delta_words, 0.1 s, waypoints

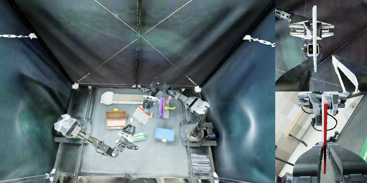R 62 938 310, -51 8 -86, -55 74 39, 4. L -12 940 227, 56 8 82, -55 78 30, 30. Camera 1239, 1 90 44, 100 -2 0

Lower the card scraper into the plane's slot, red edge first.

R left 12 up 2 away 8 tipnear 9 cw 4 close 4 L left 2 up 10 tipright 2 close 1
